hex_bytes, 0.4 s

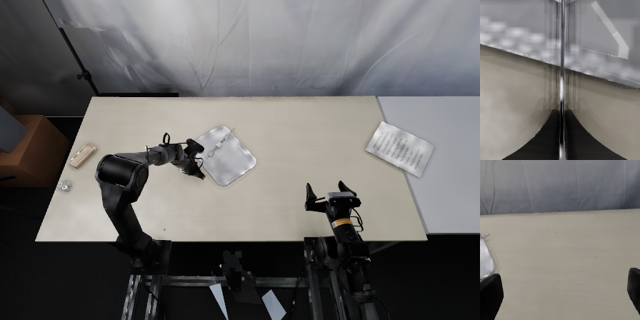R 267 740 337, -10 25 96, 99 4 9, 98. L -189 911 487, 16 97 21, 79 0 -61, 2. Camera 930, 0 86 51, 100 0 0

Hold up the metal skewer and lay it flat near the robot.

87579C8278776C86F612E8527FF7167E1800876FFF
